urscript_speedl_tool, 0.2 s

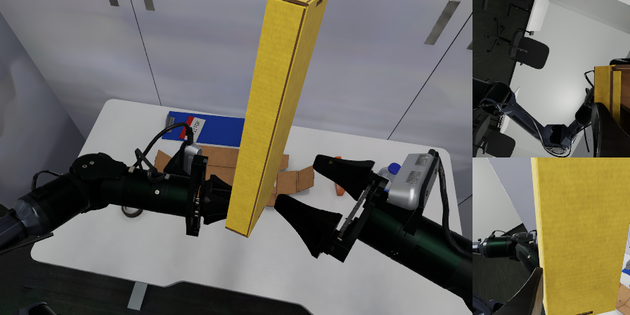R 87 375 192, -80 10 58, 58 37 73, 99. L 12 458 196, 98 9 -15, 14 -93 34, 8. Camera 958, 0 85 52, 100 0 0

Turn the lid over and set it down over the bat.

speedl(in_tool([-0.002, 0.002, -0.001, 0.00, 0.01, 0.01]), a=5) # right
rq_move(0) # right
speedl(in_tool([0.004, -0.003, 0.003, 0.01, 0.00, -0.02]), a=5) # left
rq_move(255) # left
